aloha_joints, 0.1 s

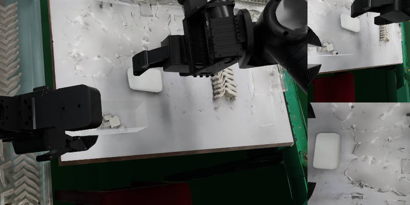R joints 67 -108 -63 -101 -156 59 -59, 395 -346 64, 8 0 -100, 1 -100 0, 94. L joints -73 26 -77 -128 78 55 12, 276 -177 112, 6 -76 -64, -100 0 -9, 29. Camera 156 -3 697, 24 -45 -86, -13 -89 43
[-1.272, 0.454, -1.352, -2.235, 1.364, 0.964, 0.202, 0.30, 1.175, -1.892, -1.092, -1.767, -2.716, 1.031, -1.027, 1.00]

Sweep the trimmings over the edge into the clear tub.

[-1.281, 0.474, -1.335, -2.254, 1.384, 0.970, 0.205, 0.32, 1.159, -1.888, -1.095, -1.766, -2.737, 1.039, -1.045, 1.00]
